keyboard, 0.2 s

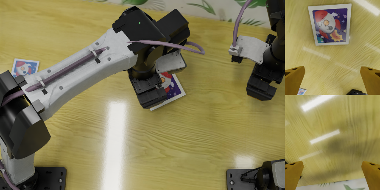R 279 736 262, 1 100 -2, 43 1 90, 94. L -14 734 244, 0 100 -1, 39 -1 -92, 93. Camera 857, -2 96 27, 100 2 0

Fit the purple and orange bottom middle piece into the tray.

esc
